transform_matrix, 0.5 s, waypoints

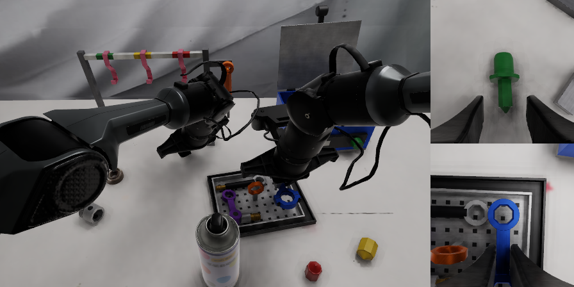R 368 -112 58, 26 5 -97, 19 -98 0, 12. L 489 76 37, 41 30 -86, 60 -80 1, 38. Camera 16 -12 480, 73 4 -68, 1 -100 -5
right matrix: 0.948 0.188 0.256 0.368 0.182 -0.982 0.046 -0.112 0.261 0.003 -0.965 0.058; gripper: 0.012
left matrix: 0.686 0.598 0.414 0.489 0.517 -0.802 0.301 0.076 0.512 0.008 -0.859 0.037; gripper: 0.038

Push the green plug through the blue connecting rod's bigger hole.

right matrix: 0.948 0.186 0.258 0.368 0.180 -0.983 0.046 -0.112 0.262 0.003 -0.965 0.058; gripper: 0.000
left matrix: 0.673 0.611 0.417 0.496 0.530 -0.792 0.304 0.083 0.516 0.016 -0.857 0.023; gripper: 0.040
